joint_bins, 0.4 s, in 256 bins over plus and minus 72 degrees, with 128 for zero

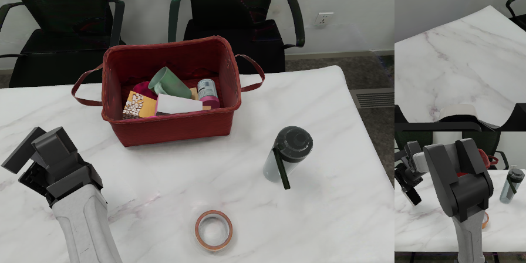R joints 34 106 80 -19 -26 -19, 357 318 125, 28 72 -63, 91 -41 -6, 50. Camera 148 -12 765, 47 1 -88, 0 -100 -1

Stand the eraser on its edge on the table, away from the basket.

126 115 88 187 106 136 30
